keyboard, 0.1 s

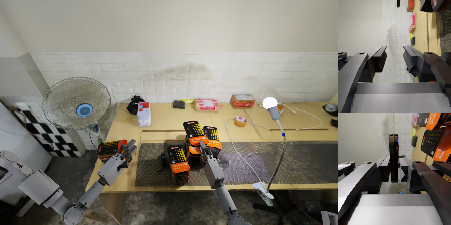R 170 633 468, -18 3 98, -1 100 -3, 15. L -183 619 462, 45 0 89, 2 100 -1, 33. Base. Camera 920, 0 65 76, 100 0 0

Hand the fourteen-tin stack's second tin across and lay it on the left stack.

R> a15 r12 s3 q4 x15 L> d17 r12 w1 e4
